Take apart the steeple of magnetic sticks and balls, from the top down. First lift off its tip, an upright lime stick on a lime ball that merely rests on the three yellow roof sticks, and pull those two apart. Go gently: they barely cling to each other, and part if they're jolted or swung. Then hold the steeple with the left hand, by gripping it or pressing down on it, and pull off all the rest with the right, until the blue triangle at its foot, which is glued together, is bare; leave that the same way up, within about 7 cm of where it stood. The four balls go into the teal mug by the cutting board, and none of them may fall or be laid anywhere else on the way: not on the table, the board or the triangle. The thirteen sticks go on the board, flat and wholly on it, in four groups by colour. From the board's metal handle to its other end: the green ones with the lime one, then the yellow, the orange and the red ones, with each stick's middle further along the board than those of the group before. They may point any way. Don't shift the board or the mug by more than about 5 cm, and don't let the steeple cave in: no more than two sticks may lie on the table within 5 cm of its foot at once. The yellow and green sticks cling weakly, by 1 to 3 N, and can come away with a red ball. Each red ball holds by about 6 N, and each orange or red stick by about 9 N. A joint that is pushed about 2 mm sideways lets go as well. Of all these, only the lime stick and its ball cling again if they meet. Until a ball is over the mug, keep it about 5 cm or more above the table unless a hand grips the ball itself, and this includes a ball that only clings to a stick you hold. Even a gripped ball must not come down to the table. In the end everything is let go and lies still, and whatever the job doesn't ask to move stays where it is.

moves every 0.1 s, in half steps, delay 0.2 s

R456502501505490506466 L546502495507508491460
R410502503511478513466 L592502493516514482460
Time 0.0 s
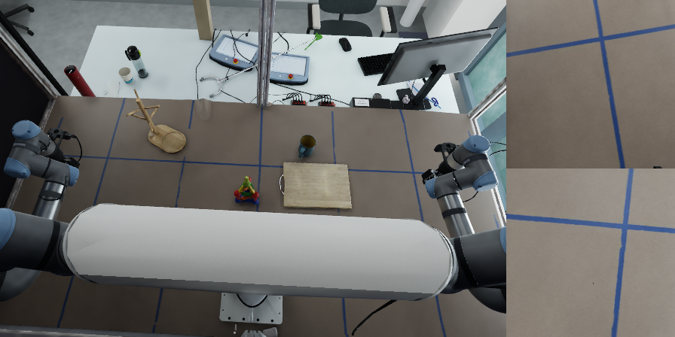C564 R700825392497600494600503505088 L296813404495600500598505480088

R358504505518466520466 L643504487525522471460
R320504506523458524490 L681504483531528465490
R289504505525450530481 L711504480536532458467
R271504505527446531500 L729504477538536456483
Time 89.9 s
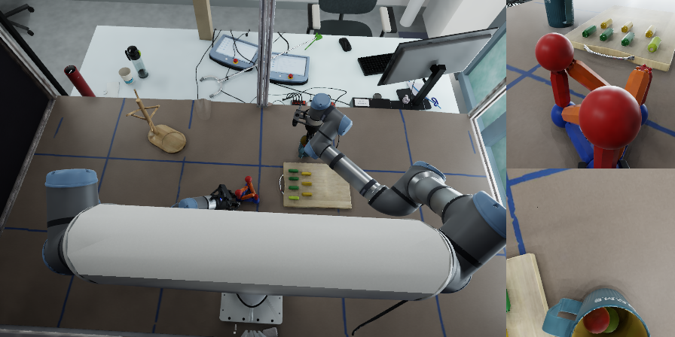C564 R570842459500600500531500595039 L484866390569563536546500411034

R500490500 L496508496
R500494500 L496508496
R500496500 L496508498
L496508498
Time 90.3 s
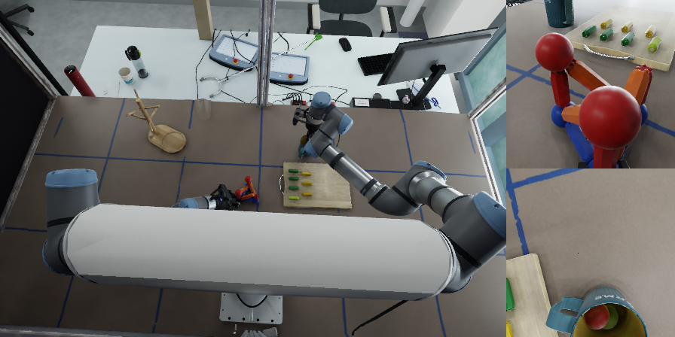C564 R570840459500600500531500595039 L484866390569563536546500411034

L496508498
L496508496
L496508496
L496508496
L496508496
L496508496
L496508498
R468498477500506500509 L496508498
R435496454500514500509 L496508496
R396494426500522500509 L496508496
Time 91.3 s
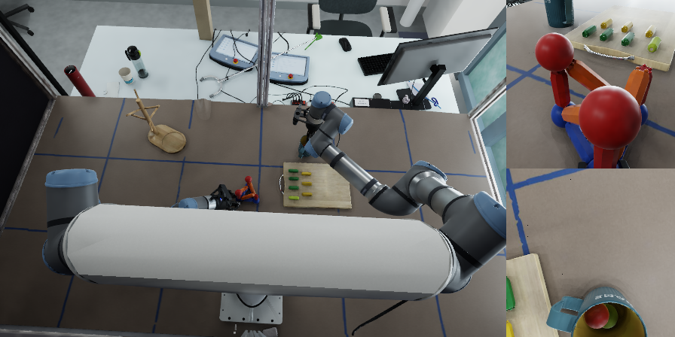C564 R570839459499600500531500595039 L484866390569563536546500411034

R365494403500526500509 L496508496
R342492388500530500500 L496508496
R327490377500532500500 L496508496
R314488370500534500500 L496508498
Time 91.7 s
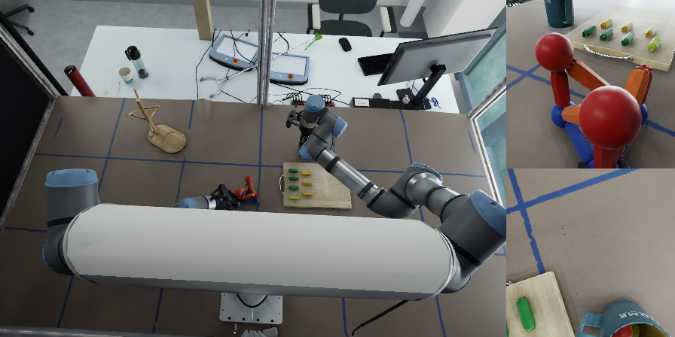C564 R558839450500600500539500592048 L484866390569563536546500411034

R309488367500536500500 L496508498
R307488365500536500500 L496508496
R307486363500538500500 L496508496
R307486363500538500500 L496508496
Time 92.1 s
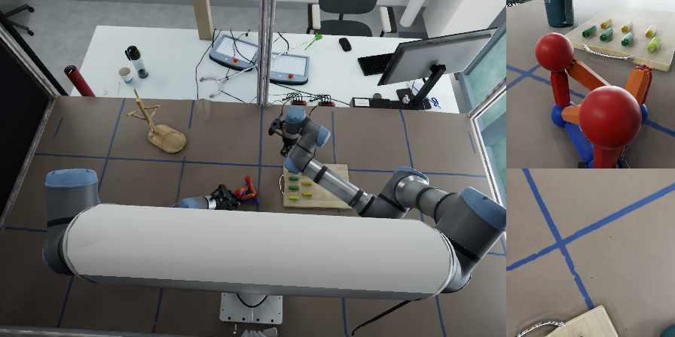C564 R539837437500600500551500586048 L484866390569563536546500411034

R307486363500538500500 L496508496
R318490372500534500500 L496508496
R329492379500532502500 L496508498
R361508402500526502500 L496508498
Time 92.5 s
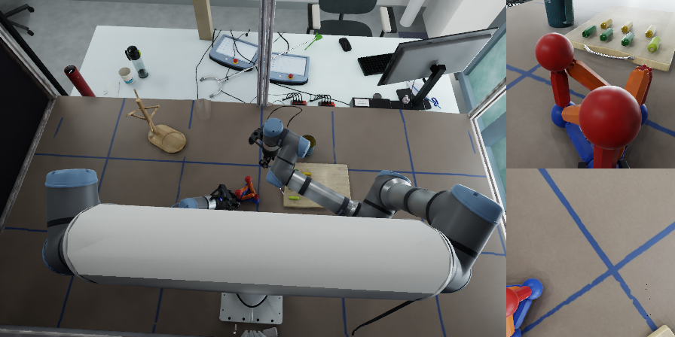C564 R516836421500600501564500577048 L484866390569563536546500411034

R389524421500520502500 L496508496
R426542445500514500500 L496508496
R452552465500508500500 L496508496
R470552479 L496508496
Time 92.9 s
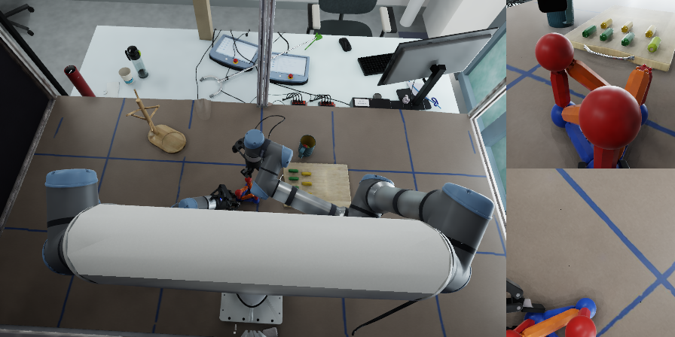C564 R499837409500600501572500569048 L484866390569563536546500411034

R483550488 L496508496
R489540491 L496508498
R493530493 L496508498
R495520494 L496508498
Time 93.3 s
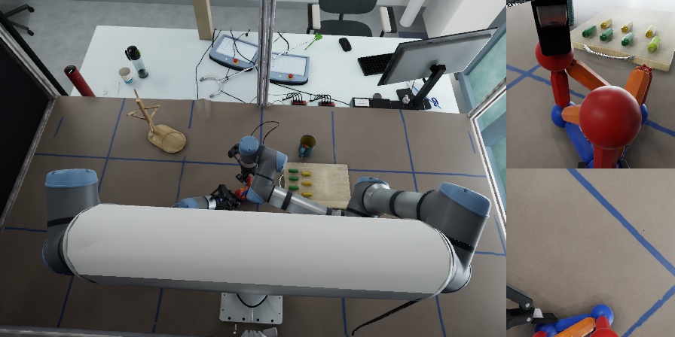C564 R495842407500600501574500567048 L484866390569563536546500411034

R498514496 L496508496
R498510496 L496508496
R498506496 L496508496
R498504496 L496508496
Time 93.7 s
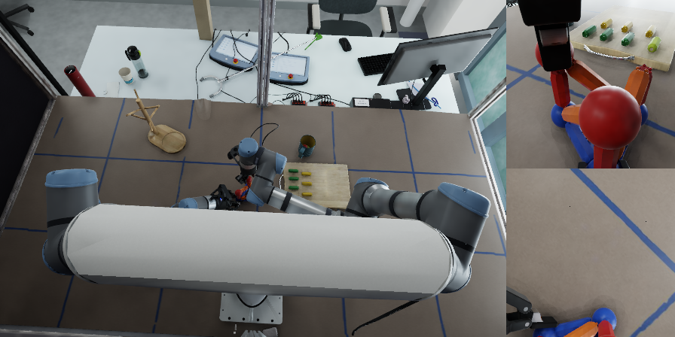C564 R494845406499600501574500567048 L484866390569563536546500411034

R498504496 L496508496
R498502496 L496508496
R498502496 L496508498
L496508498
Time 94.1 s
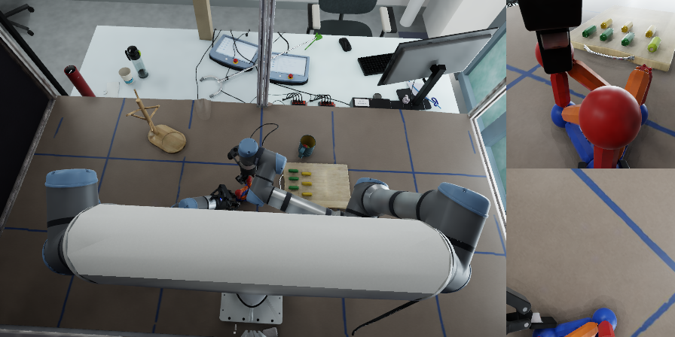C564 R494845406500600501574500567048 L484866390569563536546500411034

L496508498
L496508496
L496508496
L496508496
